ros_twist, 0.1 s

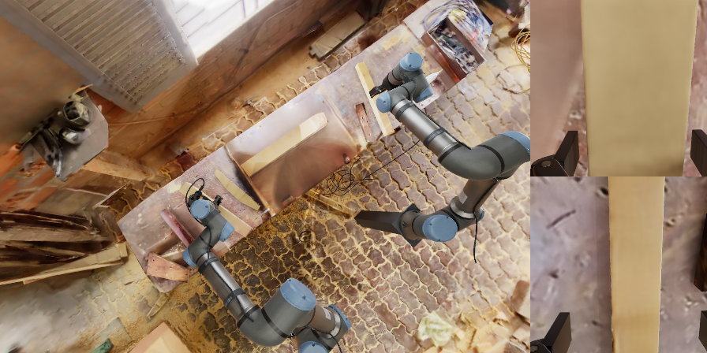R 618 -714 78, 0 0 -100, 38 92 0, 88. L 751 312 49, 0 0 -100, 24 -97 0, 79. Camera 588 119 1370, 8 -8 -99, -67 -74 0

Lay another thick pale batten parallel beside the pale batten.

right_twist: {linear: {x: 0.000, y: 0.000, z: 0.000}, angular: {x: 0.00, y: 0.00, z: 0.00}}
right_gripper: {position: 0.088}
left_twist: {linear: {x: 0.001, y: -0.001, z: -0.004}, angular: {x: 0.00, y: 0.00, z: 0.00}}
left_gripper: {position: 0.075}
